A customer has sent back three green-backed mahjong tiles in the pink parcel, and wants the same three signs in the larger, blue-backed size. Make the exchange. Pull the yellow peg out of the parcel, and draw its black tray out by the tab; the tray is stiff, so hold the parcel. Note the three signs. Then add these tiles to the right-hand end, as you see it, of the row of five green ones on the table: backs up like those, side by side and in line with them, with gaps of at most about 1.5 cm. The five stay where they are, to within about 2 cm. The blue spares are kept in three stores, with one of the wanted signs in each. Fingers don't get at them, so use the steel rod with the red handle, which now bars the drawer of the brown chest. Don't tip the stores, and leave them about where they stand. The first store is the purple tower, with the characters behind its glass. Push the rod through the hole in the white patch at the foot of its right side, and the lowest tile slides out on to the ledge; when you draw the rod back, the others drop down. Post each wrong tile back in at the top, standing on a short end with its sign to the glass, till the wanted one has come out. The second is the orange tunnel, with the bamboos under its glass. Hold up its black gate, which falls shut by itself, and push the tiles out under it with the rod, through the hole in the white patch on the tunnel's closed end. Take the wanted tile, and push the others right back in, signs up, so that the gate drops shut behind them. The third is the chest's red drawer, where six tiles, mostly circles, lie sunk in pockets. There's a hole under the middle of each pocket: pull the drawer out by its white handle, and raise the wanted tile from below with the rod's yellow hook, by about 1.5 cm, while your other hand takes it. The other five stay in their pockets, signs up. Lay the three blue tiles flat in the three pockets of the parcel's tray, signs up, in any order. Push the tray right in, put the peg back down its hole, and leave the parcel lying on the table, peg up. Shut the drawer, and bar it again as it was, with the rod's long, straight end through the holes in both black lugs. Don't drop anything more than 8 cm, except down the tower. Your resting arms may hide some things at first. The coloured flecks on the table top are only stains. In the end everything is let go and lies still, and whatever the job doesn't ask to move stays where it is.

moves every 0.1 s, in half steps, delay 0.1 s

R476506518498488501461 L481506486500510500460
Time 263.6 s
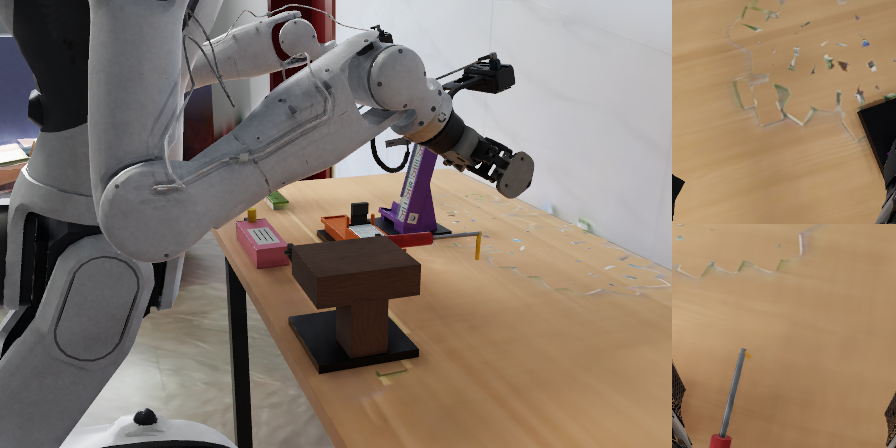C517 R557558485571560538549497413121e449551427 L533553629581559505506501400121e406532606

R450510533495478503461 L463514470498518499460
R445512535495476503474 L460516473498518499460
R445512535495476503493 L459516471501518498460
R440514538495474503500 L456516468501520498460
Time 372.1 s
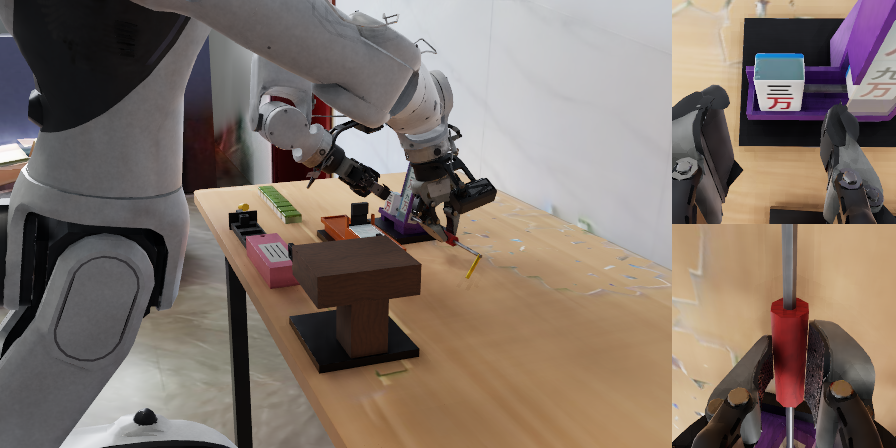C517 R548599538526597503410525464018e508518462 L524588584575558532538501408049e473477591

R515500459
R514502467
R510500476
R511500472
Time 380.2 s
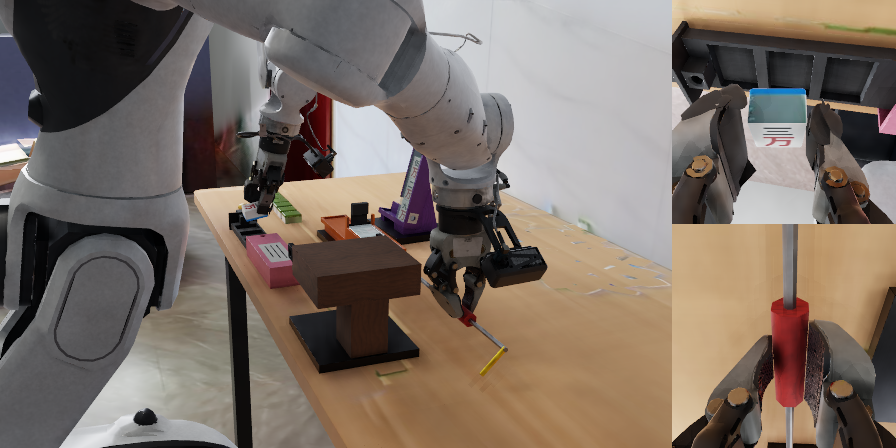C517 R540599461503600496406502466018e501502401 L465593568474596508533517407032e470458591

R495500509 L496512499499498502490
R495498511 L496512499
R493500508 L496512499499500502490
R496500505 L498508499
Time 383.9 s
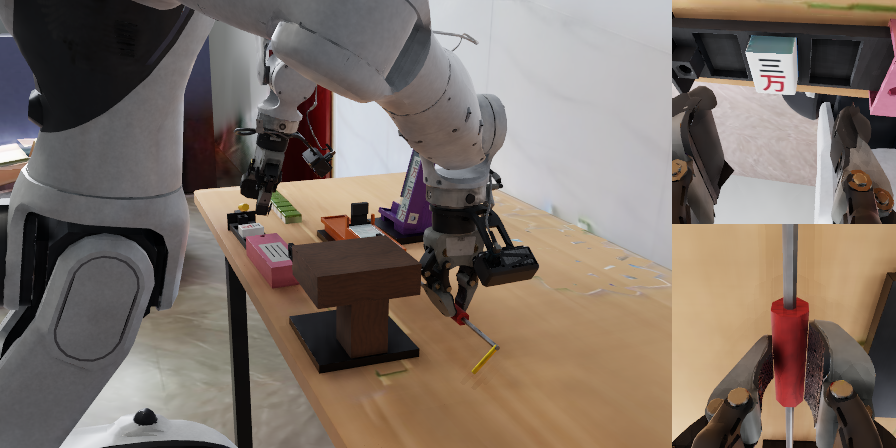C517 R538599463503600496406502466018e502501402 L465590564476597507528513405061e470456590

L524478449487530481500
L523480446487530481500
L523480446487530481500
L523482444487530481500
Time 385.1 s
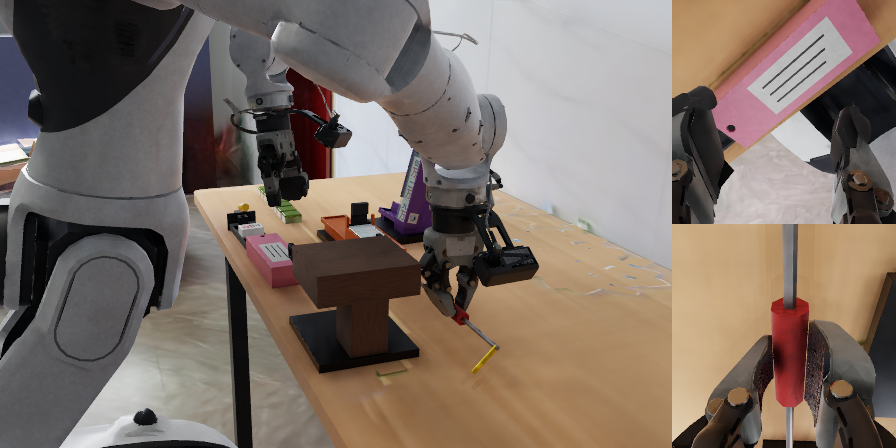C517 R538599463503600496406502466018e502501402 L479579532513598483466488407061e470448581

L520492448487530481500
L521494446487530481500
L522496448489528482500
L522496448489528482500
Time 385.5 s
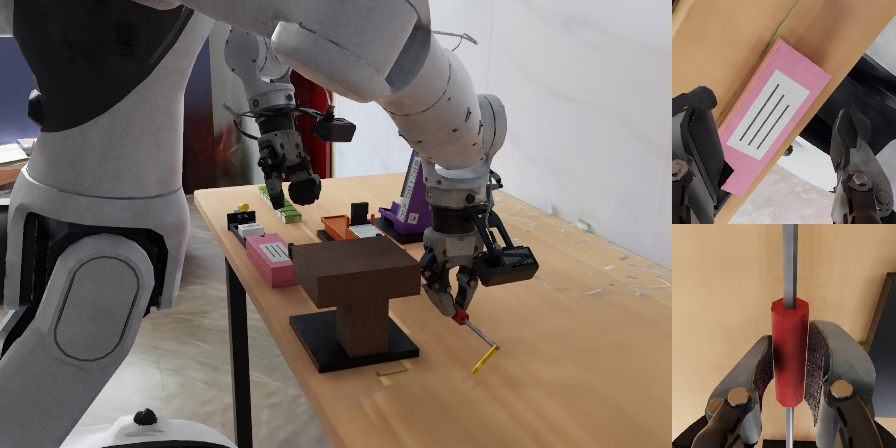C517 R538599463503600496406502466018e502501402 L484577519522592468442486420061e472449577

L525496447487528481500
L524500449487528481500
L523502451489528482500
L523502451489528482500
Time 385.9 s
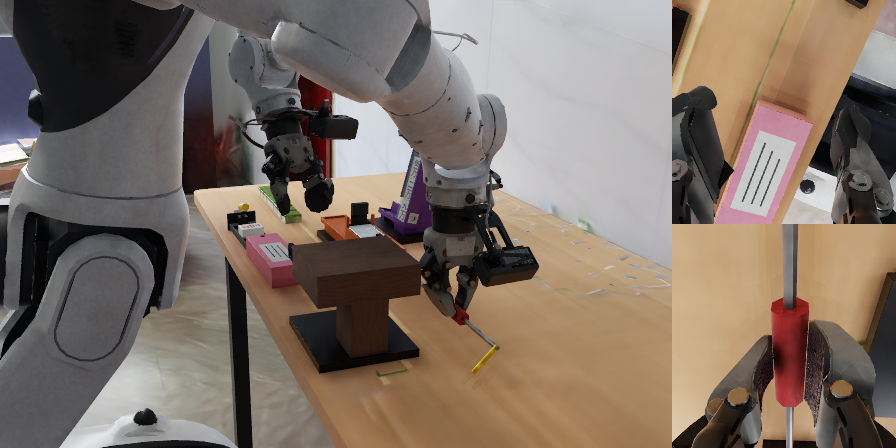C517 R538599463503600496406502466018e502501402 L489576507526585454425488435061e474451572

L523500451489528482500
L515502473495516490500e506520506
L513502477495514490500e507524512
L516500467491518489500
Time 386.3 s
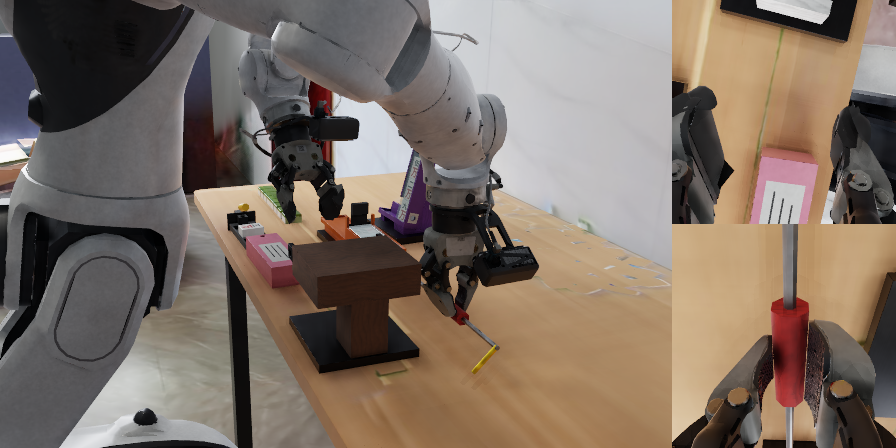C517 R538599463503600496406502466018e502501402 L493576499526579444414493450061e476455569

L514500467491518489500
L509502484495508494500
L505502489497506495500e503516511
L507500485497510495500e502518513
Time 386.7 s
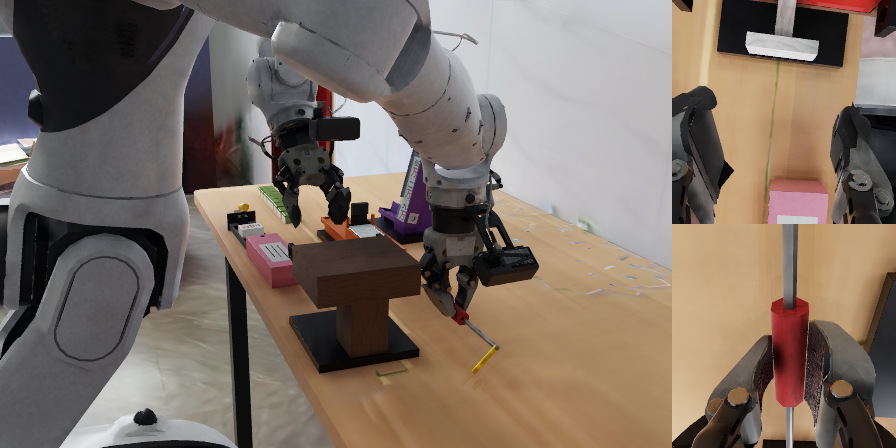C517 R538599463503600496406502466018e502501402 L495576494525574438409497459061e477458569

L509500484495508494500
L510500486495506494500
L506500487497506495500
L506500487497508495500
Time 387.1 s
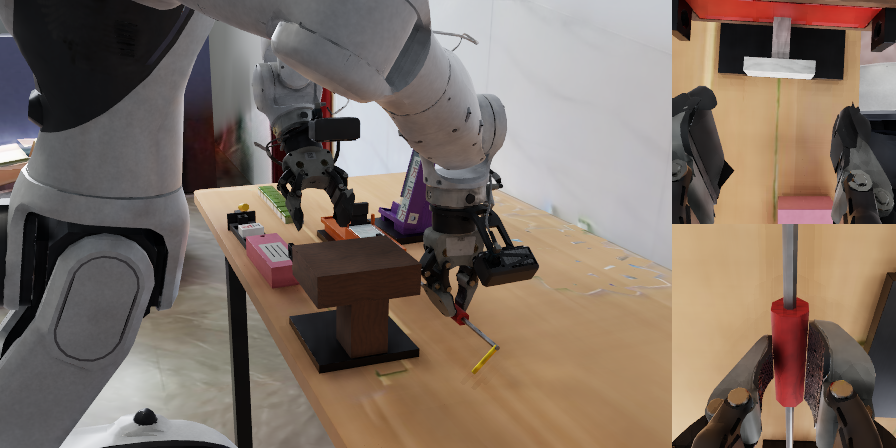C517 R538599463503600496406502466018e502501402 L496576491525571434407499464061e477461570

L506500487497508495500e502518513
L506502494e500518519
L503500497
hold
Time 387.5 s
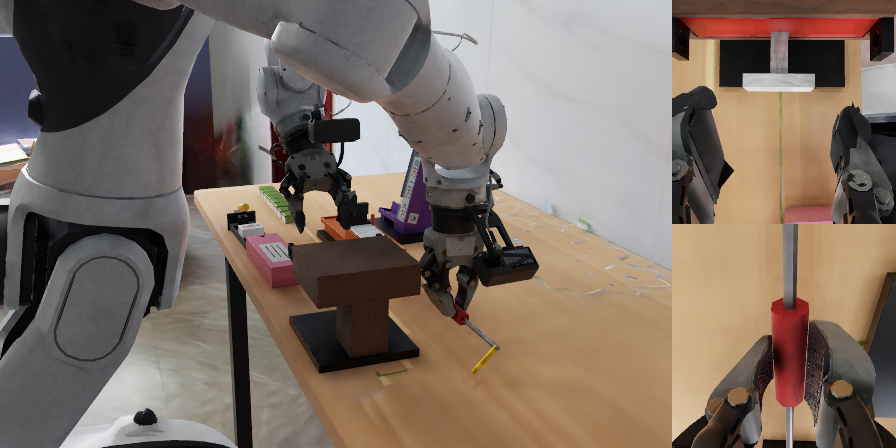C517 R538599463503600496406502466018e502501402 L497576489524570433405501468061e478463571

hold
hold
L505510491
L507518483
L506520481
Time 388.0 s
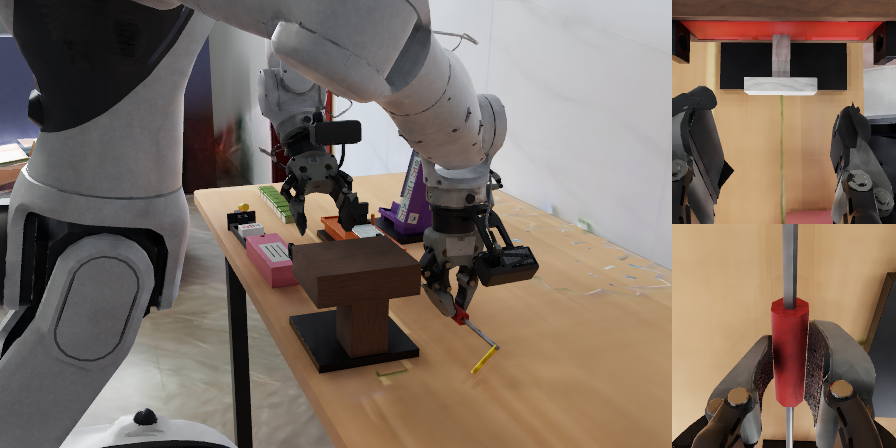C517 R538599463503600496406502466018e502501402 L497577488524570432405501468061e478465571

L502512488e502522507
L501510490e500522513
L505508489
L505510489
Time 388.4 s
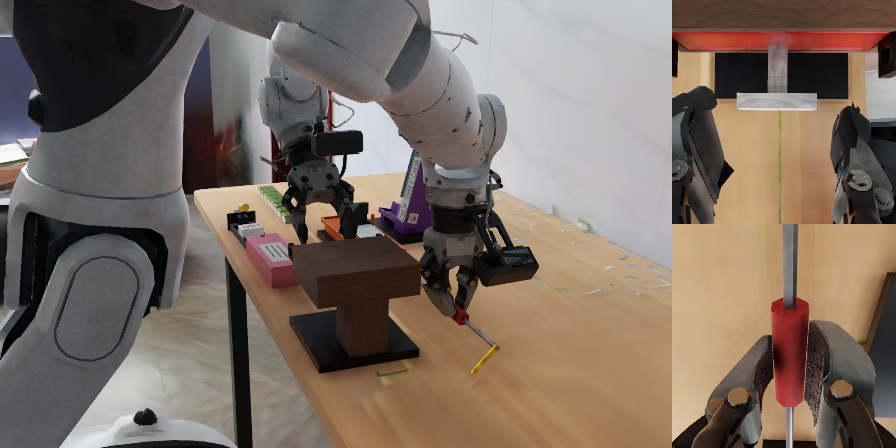C517 R538599463503600496406502466018e502501402 L498580485524570433405501468061e479469571

L503510490
L501510490
L503510490e500522508
L502506494e500518513
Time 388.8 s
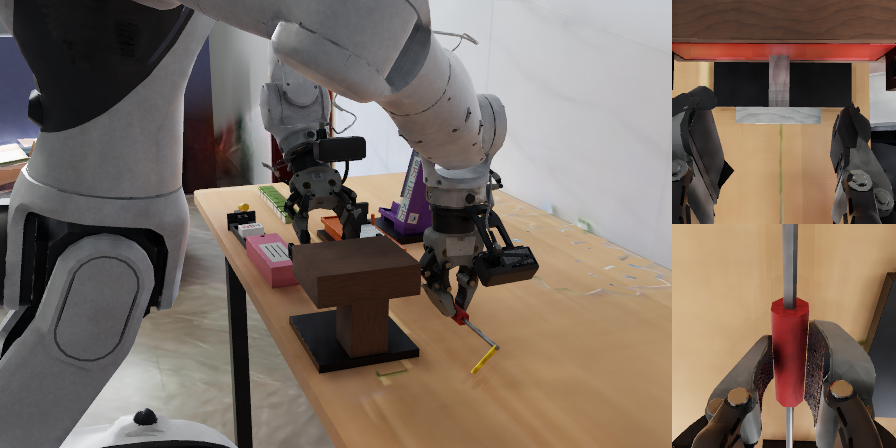C517 R538599463503600496406502466018e502501402 L499582483524570433405501468061e479471570

hold
hold
hold
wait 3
L500500500500500500477
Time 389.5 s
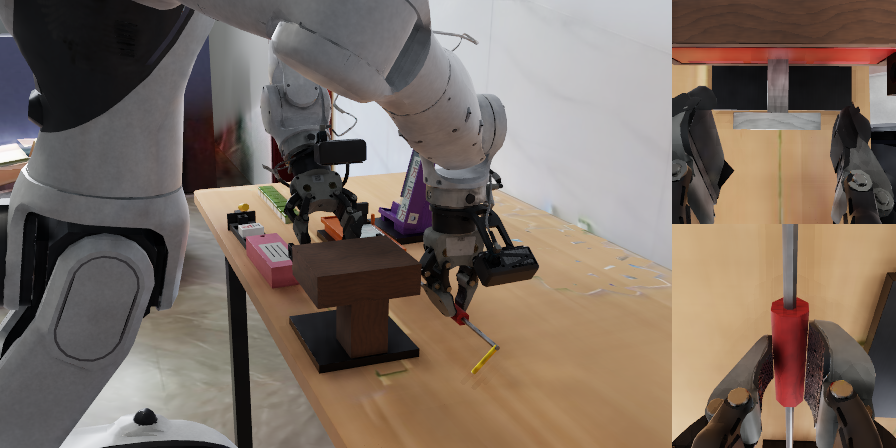C517 R538599463503600496406502466018e502501402 L499582483524570432405501468061e479473571

L500500500500500500477
L500500500500500500486
L500500500500500500491
L500500500500500500491
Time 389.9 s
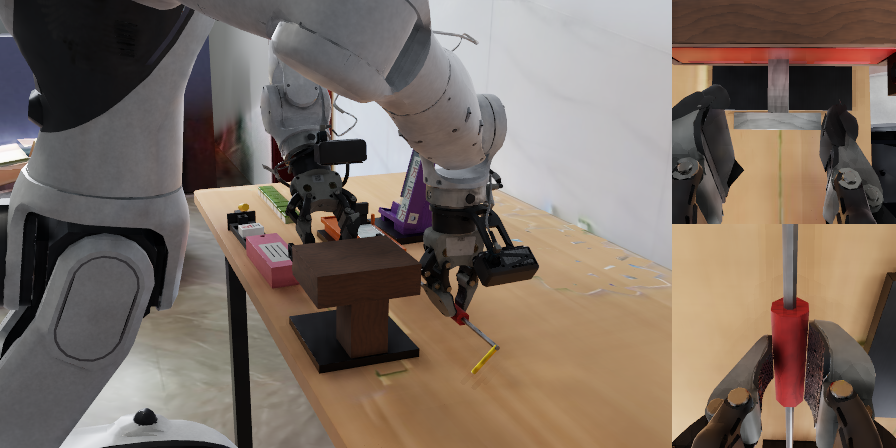C517 R538599463503600496406502466018e502501402 L499582483524570432405501468048e479473571

L500500500500500500491
L498500508
L495500515
L490500533
L487500544
L484500554
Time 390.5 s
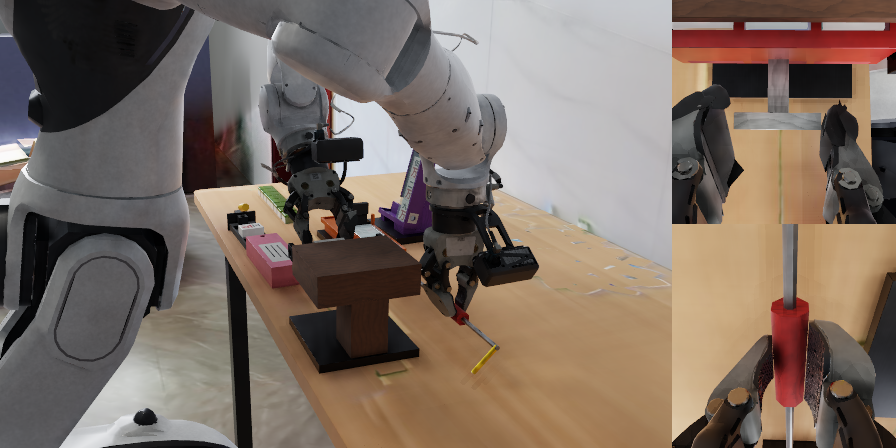C517 R538599463503600496406502466018e502501402 L497582487524570432405501468048e478472574

L483500555
L482500557
L484502552
L489502536
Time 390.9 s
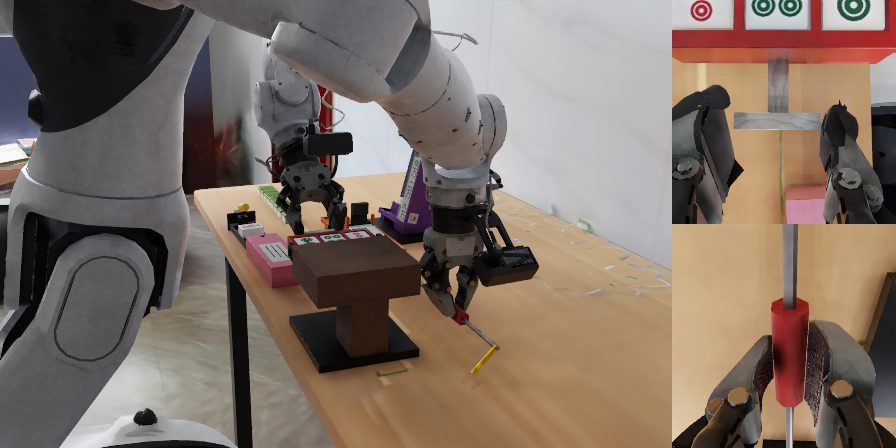C517 R538599463503600496406502466018e502501402 L494582497524570432405501468048e477470580

L491502531
L491500531
L491502529
L493502523
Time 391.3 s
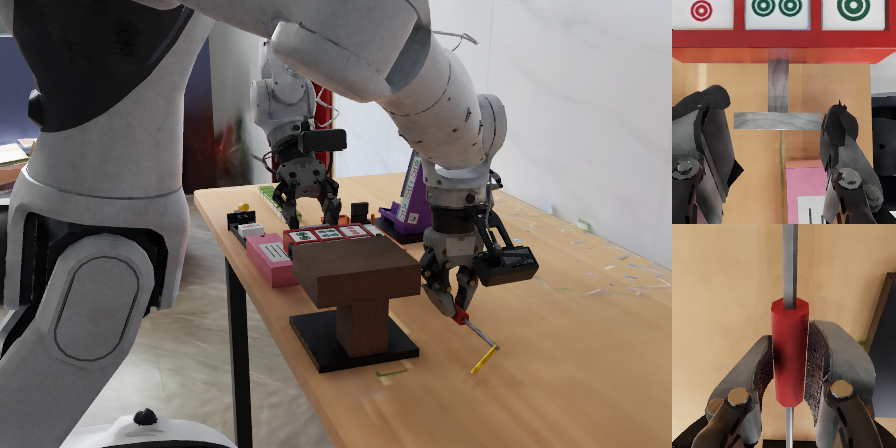C517 R538599463503600496406502466018e502501402 L492582503524570432405501468048e476468583

L494502519
L494502519
L494502519
L494502519
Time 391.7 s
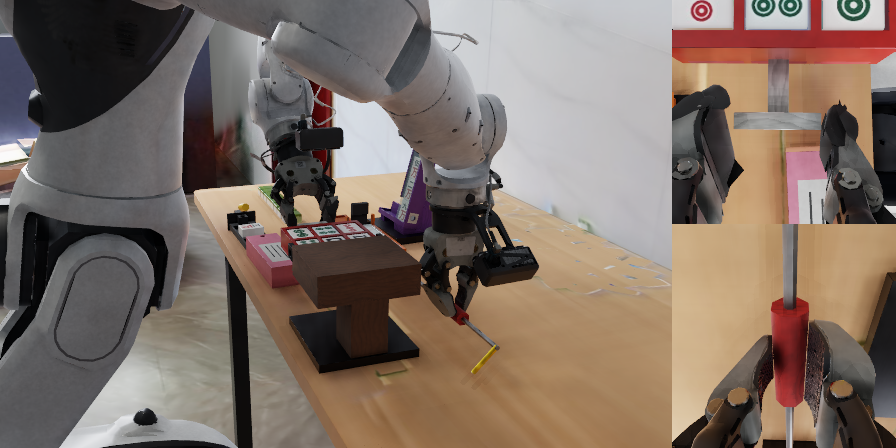C517 R538599463503600496406502466018e502501402 L491582506524569432405501468048e475468585

L495502517
L496502511
L498502506
L498502506
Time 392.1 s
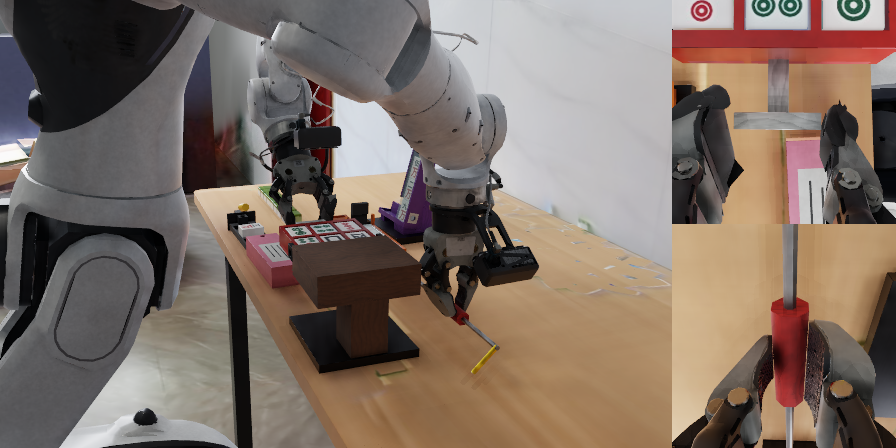C517 R538599463503600496406502466018e502501402 L491582508524569432405501468048e474467586

L498502506
L499502504
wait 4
L499500502500500500514
L499500502500500500512
L500500500500500500508
L501498496
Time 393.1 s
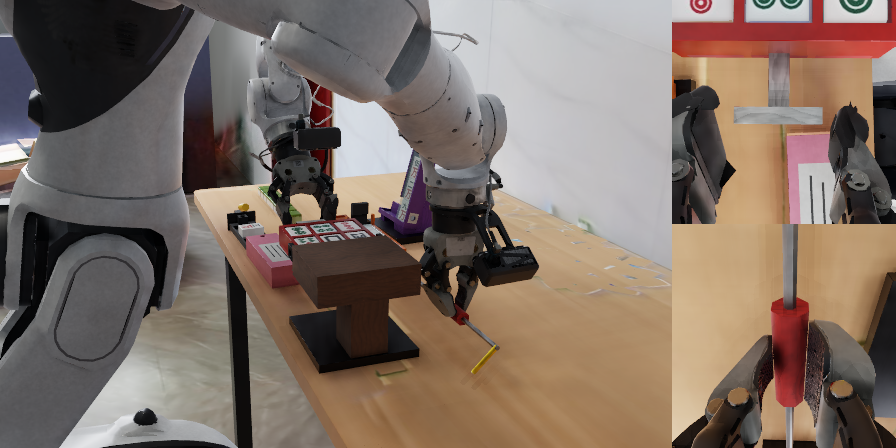C517 R538599463503600496406502466018e502501402 L490583509524570433405501468059e474467586

L501498496
L501496496
L495476517
L487456536
L503460551508500502500
L518470556517500505500
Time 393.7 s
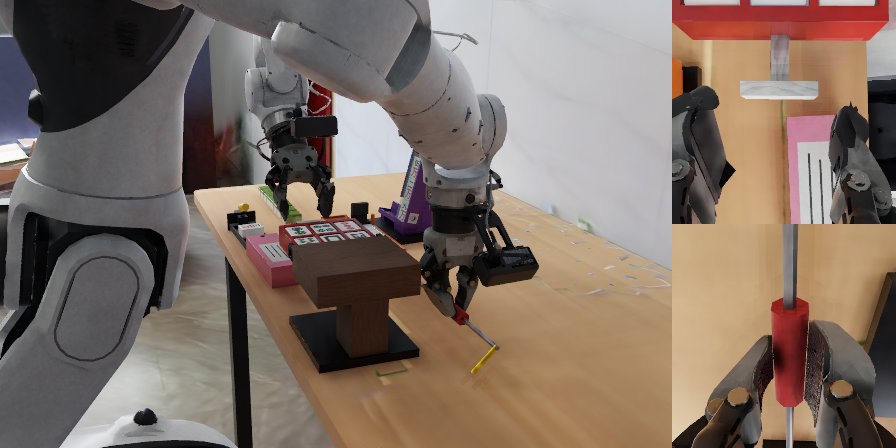C517 R538599463503600496406502466018e502501402 L489578514523571433405501468059e472461589

L539482556523498507500
L548492555527500508500
L543494538522500505500
L543494538522500505500
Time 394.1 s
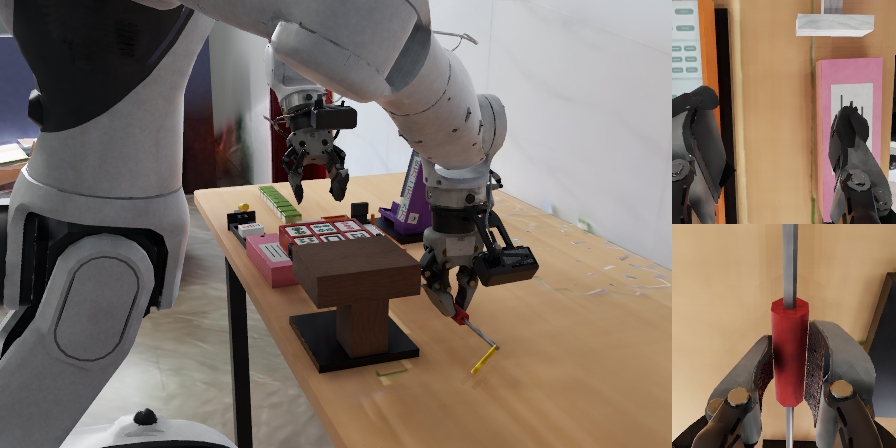C517 R538599463503600496406502466018e502501402 L495576526518582447405500467059e470451587

L545496545527500508500
L546494535522500503500
L537494528518500501500
L531498528517500505500
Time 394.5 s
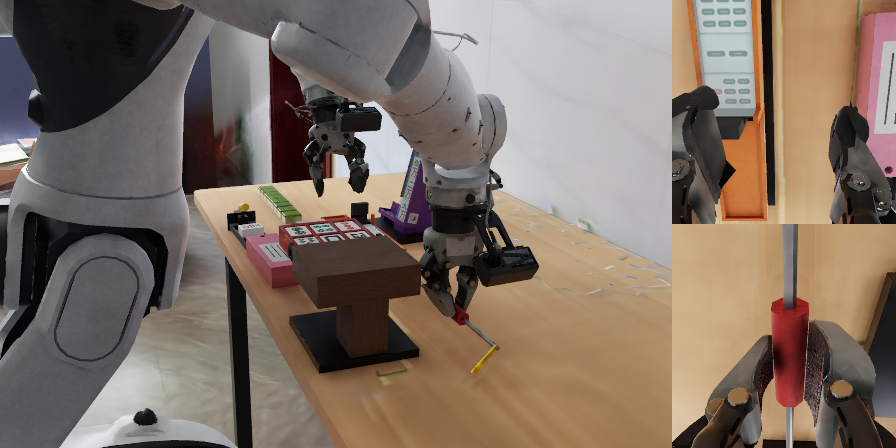C517 R538599463503600496406502466018e502501402 L502576534515590460406501467059e470447582

L532496525515500505500
L527496521514500502500
L519498514510500501500
L514504509506500502500
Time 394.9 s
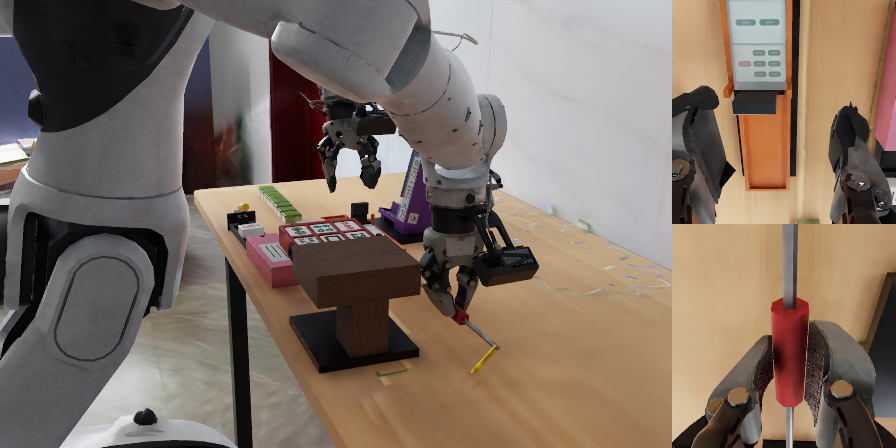C517 R538599463503600496406502466018e502501402 L508576540511595472406501467059e470446578

L510508507504500501500
L506512506504500501500
L505512504503500503500
L507510504503500503500
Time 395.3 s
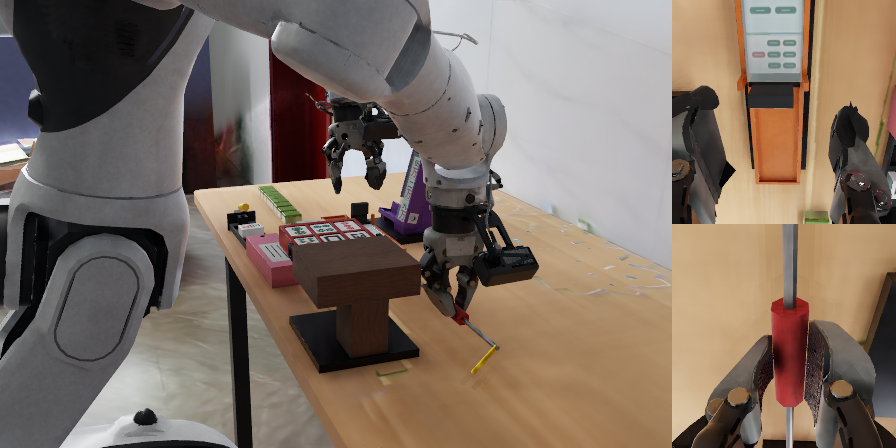C517 R538599463503600496406502466018e502501402 L510578542510596476406502467059e471447576

L509510505504500501500
L504508501
L501504498
hold
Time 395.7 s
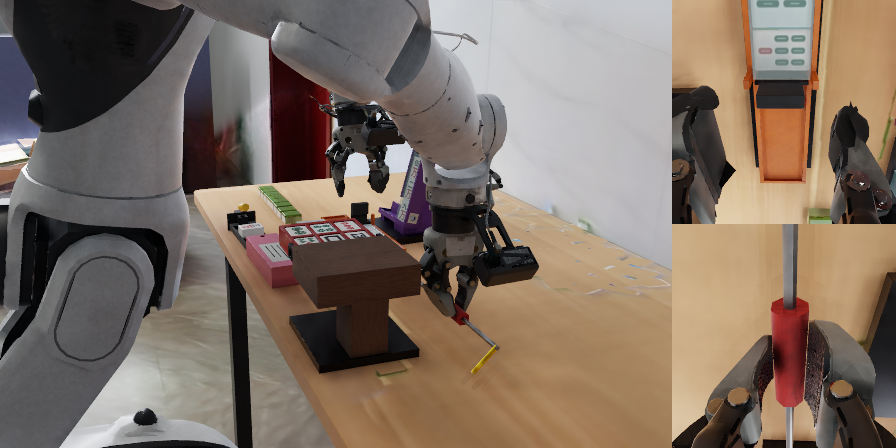C517 R538599463503600496406502466018e502501402 L511579543509597478406502467059e472448576

hold
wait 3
R499502502 L499506498500500500484
R498502506498500499490 L499510498500500500484
R498502506 L501514498500500500490
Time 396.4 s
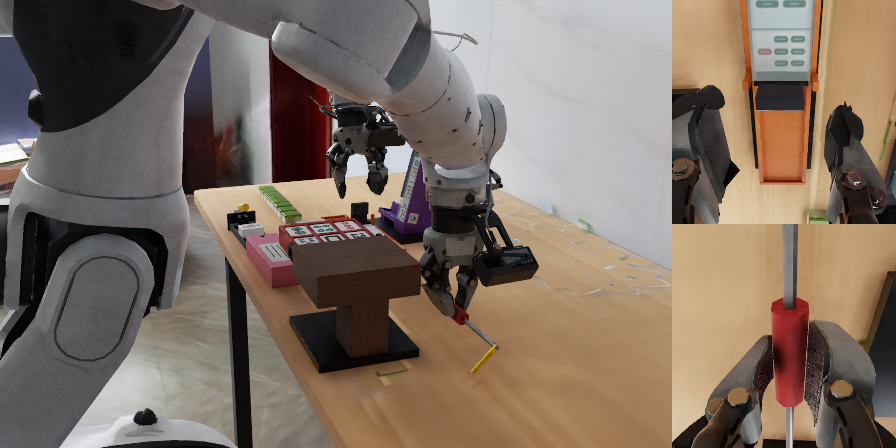C517 R538599463503600496406502466018e502501402 L511580543509597478406501467049e473449575

R498502508 L502514499
R495500509 L500514500
R495500511501500498490 L500512500
R495502511 L500514500
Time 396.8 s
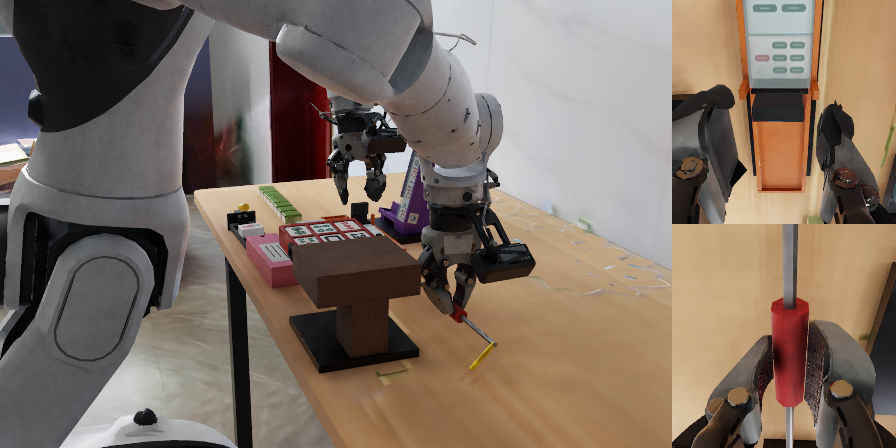C517 R538599465504600496406502466018e503502404 L511583543509597478406501467044e473451575

R495502511 L502514501
R495502511 L500514500
R494502506 L502508501
R495502503
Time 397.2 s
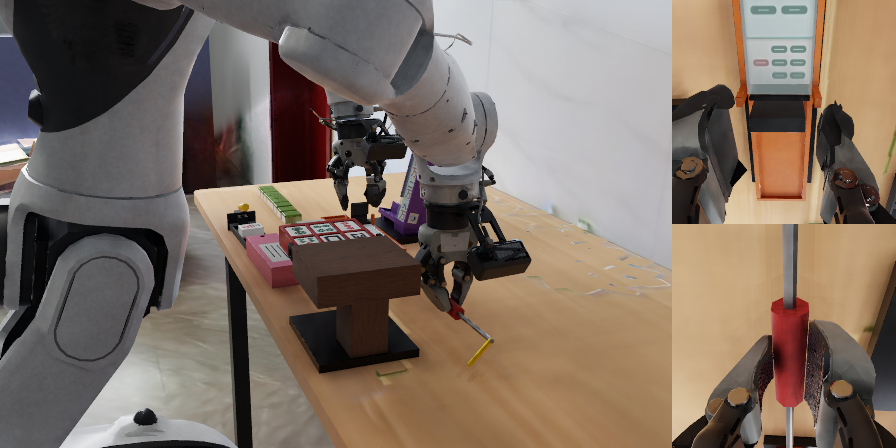C517 R538599467505600496406503466018e503502404 L511585542509597478406501467044e474453575

hold
hold
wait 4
L500500500500500500460
L500500500500500500460
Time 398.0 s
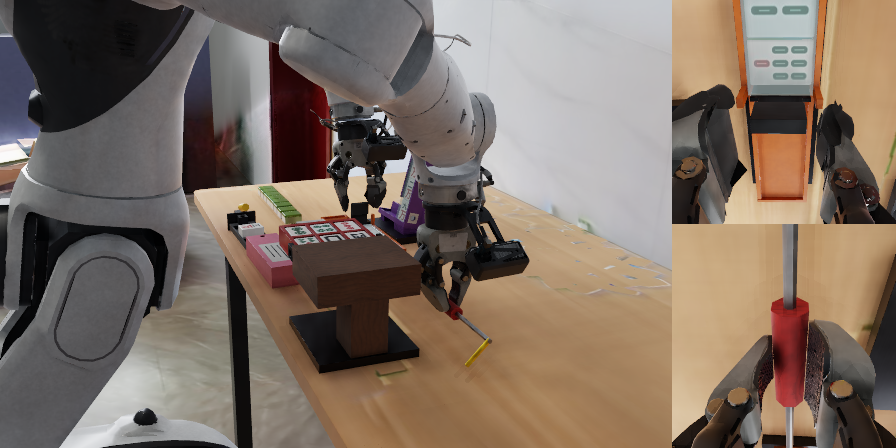C517 R537599467504600496406503466018e503503404 L511585543509597478406501467038e474453575

L500500500500500500469
L500500500500500500469
L500500500500500500469
L500482500
L500466500
L500464500
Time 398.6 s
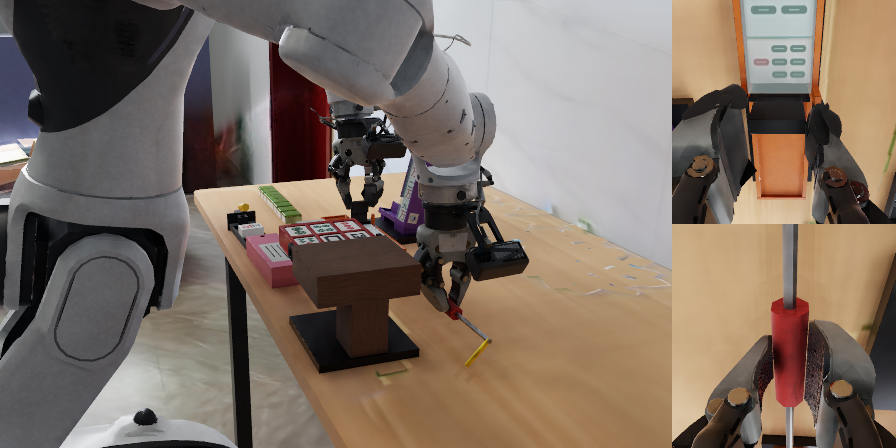C517 R537599467504600496406503466018e503503404 L511584543509597478406501467031e474452575

L500472500
R497500510 L502484501
R495500517 L500492500
R489500534
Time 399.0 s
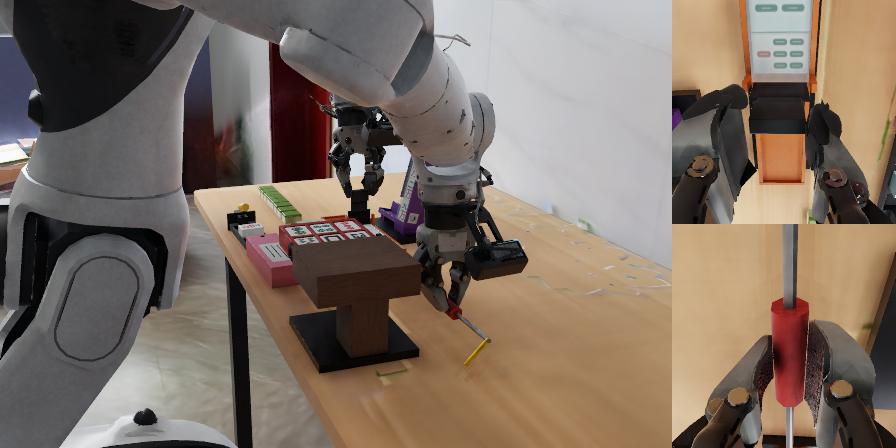C517 R537599468504600496406503466018e504503405 L511579543509597478406501467031e472448575

R487500544
R483500549
R483500547
R483500547
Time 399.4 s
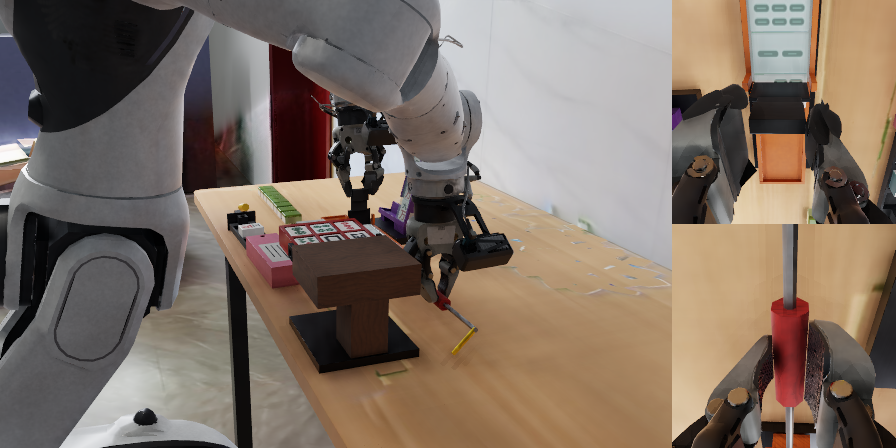C517 R534600476504600495406503466018e506505410 L511579543509597478406501467031e472448575

R485498550
R485498548
R487498548
R487500548
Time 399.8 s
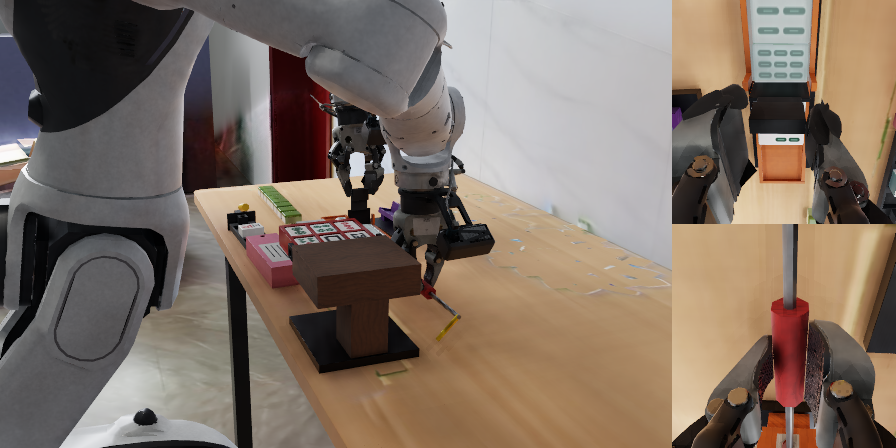C517 R531599484504600496406502466018e508507415 L511579543509597478406501467031e472448575

R487500548
R488498546
R488498546
R494498527e513494527
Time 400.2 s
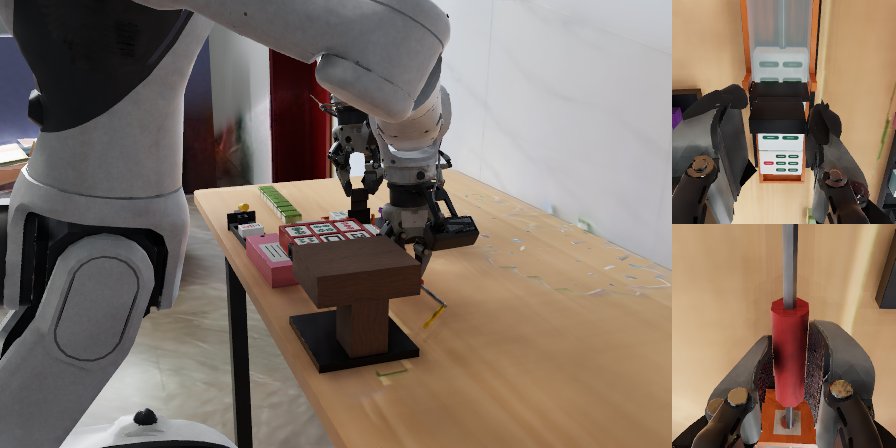C517 R527600494504600495406502466018e510509423 L511579543509597478406501467031e472448575

R501498511e509490511
R510498488
R513498479
R519498458 L502504501
